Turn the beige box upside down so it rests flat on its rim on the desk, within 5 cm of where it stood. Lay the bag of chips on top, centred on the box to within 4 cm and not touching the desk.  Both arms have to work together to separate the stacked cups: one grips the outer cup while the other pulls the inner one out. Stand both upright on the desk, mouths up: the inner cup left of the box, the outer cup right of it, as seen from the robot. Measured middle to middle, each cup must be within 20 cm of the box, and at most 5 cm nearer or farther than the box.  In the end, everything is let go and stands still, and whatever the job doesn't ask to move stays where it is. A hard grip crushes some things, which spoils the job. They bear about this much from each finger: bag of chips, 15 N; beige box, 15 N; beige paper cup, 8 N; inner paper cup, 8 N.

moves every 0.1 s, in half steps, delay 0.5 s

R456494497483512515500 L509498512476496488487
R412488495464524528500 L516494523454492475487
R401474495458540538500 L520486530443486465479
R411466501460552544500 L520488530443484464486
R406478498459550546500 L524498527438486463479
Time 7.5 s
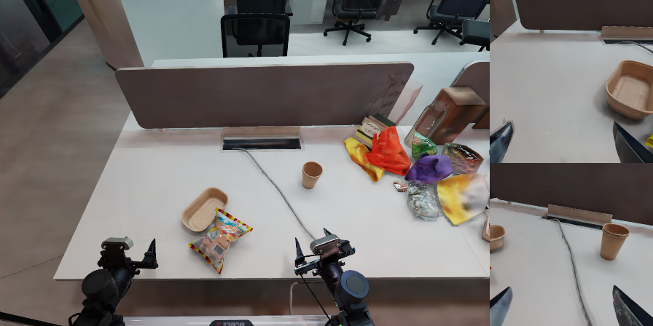C550 R542675329471514594595490531088 L412682327506527596600495495088

R403494493456546545500 L525500524436488463485
R402512491453542541500 L525502522436488463478
R402520489453540541500 L526504518436488463485
R399530487453538541500 L525508516434488464485
R396536484451538540500 L527512516434488464492
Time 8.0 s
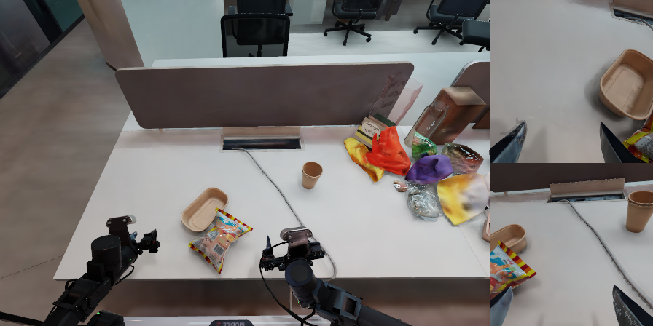C550 R518672327481538590598515515088 L416680333508560580597477507061

R405536486455534535500 L529516515434488464500
R415534485459530532500 L528516513432488464500
R446524490471522522500 L528518513432488464500
R469514492481514513500 L528520511432486464500
R491504496493508504500 L530520511432486462500
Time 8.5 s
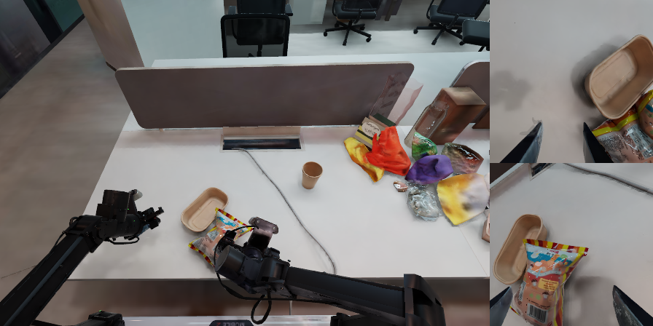C550 R492675325490565575587542475088 L422681340523588543586462533033

L530518511432486462500
R506498498 L527514509439488465500
R506498500 L526510505442490468500
R504498501 L521502501458492476500
R502498501 L515496494471494485500
